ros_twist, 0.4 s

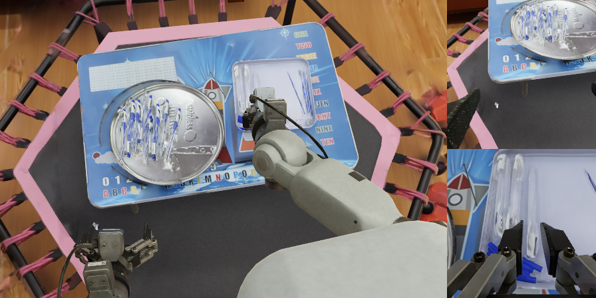R 656 -123 41, 70 -10 -71, -13 -99 1, 20. L 410 217 128, 78 -10 -61, -13 -99 0, 100. Camera 22 93 1262, 41 -9 -91, -21 -98 0

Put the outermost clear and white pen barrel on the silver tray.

right_twist: {linear: {x: 0.010, y: -0.011, z: -0.013}, angular: {x: 0.00, y: 0.00, z: -0.03}}
right_gripper: {position: 0.022}
left_twist: {linear: {x: 0.000, y: 0.000, z: 0.000}, angular: {x: 0.00, y: 0.00, z: 0.00}}
left_gripper: {position: 0.100}
